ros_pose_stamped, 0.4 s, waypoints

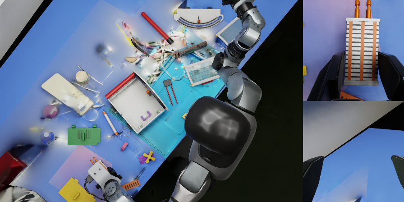R 229 -456 276, 82 -57 -8, -56 -75 -35, 82. L 243 290 43, 49 -11 -86, -24 -97 -2, 38. Camera 130 154 1206, 10 -15 -98, -84 -55 0
right_pose: {position: {x: 0.2287, y: -0.4562, z: 0.2760}, orientation: {x: 0.649, y: -0.341, z: 0.675, w: 0.084}}
right_gripper: {position: 0.0818}
left_pose: {position: {x: 0.2425, y: 0.2904, z: 0.0433}, orientation: {x: 0.958, y: -0.119, z: 0.261, w: 0.023}}
left_gripper: {position: 0.0379}

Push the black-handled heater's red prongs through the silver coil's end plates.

right_pose: {position: {x: 0.2509, y: -0.4536, z: 0.2360}, orientation: {x: 0.602, y: -0.546, z: 0.580, w: 0.057}}
left_pose: {position: {x: 0.2429, y: 0.2902, z: 0.0424}, orientation: {x: 0.957, y: -0.118, z: 0.263, w: 0.026}}
left_gripper: {position: 0.0000}
